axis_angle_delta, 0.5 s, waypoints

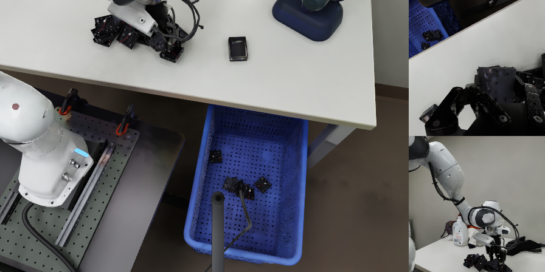R 392 -173 113, -3 -3 -100, 33 94 -4, 58. Camera -152 -481 831, 37 12 -92, 30 -95 0

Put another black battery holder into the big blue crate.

position: -10.5 -25.8 -0.7; rotation: 0.09 -0.04 -0.99 22.6; gripper: 1.8
